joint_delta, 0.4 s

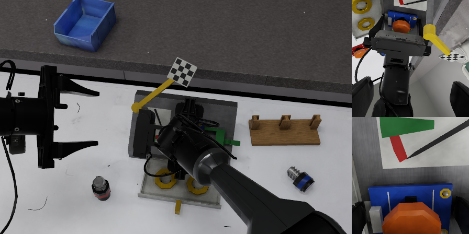R joints 42 129 -101 -33 43 -26, 453 9 69, 57 3 -82, 82 1 57, 86. L joints 4 87 -58 -67 55 -47, 356 161 235, 46 -72 -52, 83 13 55, 76. Camera 18 -46 758, 57 10 -81, 18 -98 0

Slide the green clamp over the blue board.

R507444544497537498501 L500500500500500500501
